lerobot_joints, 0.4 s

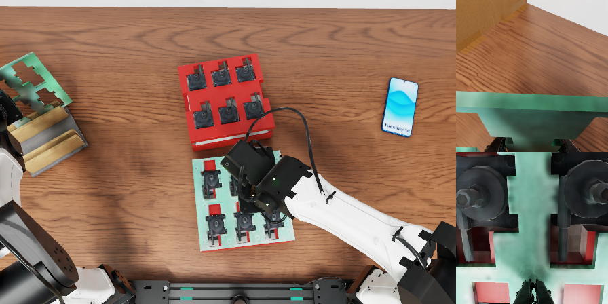R joints 48 89 58 -50 2 42, 201 -33 97, 13 8 -99, 11 -99 -6, 0. L joints 36 94 56 7 2 1, 391 524 194, 72 48 -50, 55 -84 -1, 27. Camera 31 31 903, 32 0 -95, -1 -100 0
{"right_j1.pos": 48.5, "right_j2.pos": 89.1, "right_j3.pos": 58.3, "right_j4.pos": -50.1, "right_j5.pos": 2.3, "right_j6.pos": 42.2, "right_grip.pos": 0, "left_j1.pos": 36.2, "left_j2.pos": 93.7, "left_j3.pos": 56.2, "left_j4.pos": 7.0, "left_j5.pos": 2.5, "left_j6.pos": 1.2, "left_grip.pos": 29}

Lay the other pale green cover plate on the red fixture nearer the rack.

{"right_j1.pos": 48.4, "right_j2.pos": 91.9, "right_j3.pos": 58.6, "right_j4.pos": -50.0, "right_j5.pos": 2.5, "right_j6.pos": 42.0, "right_grip.pos": 0, "left_j1.pos": 36.3, "left_j2.pos": 91.4, "left_j3.pos": 57.2, "left_j4.pos": 7.2, "left_j5.pos": 3.1, "left_j6.pos": 1.1, "left_grip.pos": 0}
